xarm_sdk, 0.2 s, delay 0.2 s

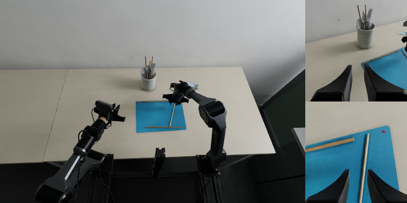R 377 -124 66, 11 5 -99, -18 -98 -7, 27. L 247 214 246, 86 -31 -42, -34 -94 0, 18. Camera -188 39 1046, 51 -2 -86, 0 -100 2
right.set_servo_cartesian([377.0, -123.6, 65.8, -176.1, -5.5, -10.7])
right.set_gripper_position(228)
left.set_servo_cartesian([247.0, 214.2, 245.6, 179.6, -65.5, -19.4])
left.set_gripper_position(157)

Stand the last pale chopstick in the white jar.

right.set_servo_cartesian([369.2, -130.2, 51.8, -179.3, -1.0, -13.5])
right.set_gripper_position(241)
left.set_gripper_position(161)
